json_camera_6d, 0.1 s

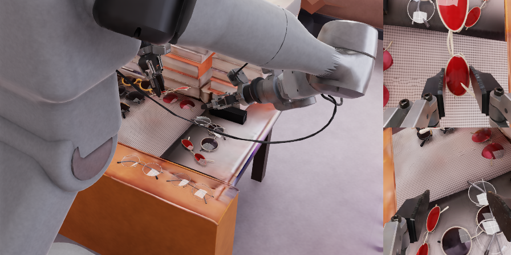R 56 -63 1261, -67 18 72, 70 -20 69, 63. L -95 -107 1323, 30 91 29, -37 39 -84, 25. Camera 864, 1 -78 -63
{"right": {"position": [0.056, -0.063, 1.261], "rotation": [-0.271, -0.963, -0.012, 0.696, -0.204, 0.689], "gripper": 0.063}, "left": {"position": [-0.095, -0.107, 1.323], "rotation": [0.881, -0.142, -0.452, -0.370, 0.392, -0.842], "gripper": 0.025}}

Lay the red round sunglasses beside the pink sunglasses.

{"right": {"position": [0.067, -0.061, 1.291], "rotation": [-0.462, -0.886, 0.047, 0.678, -0.318, 0.663], "gripper": 0.064}, "left": {"position": [-0.100, -0.112, 1.362], "rotation": [0.891, 0.110, -0.440, -0.434, 0.488, -0.757], "gripper": 0.011}}
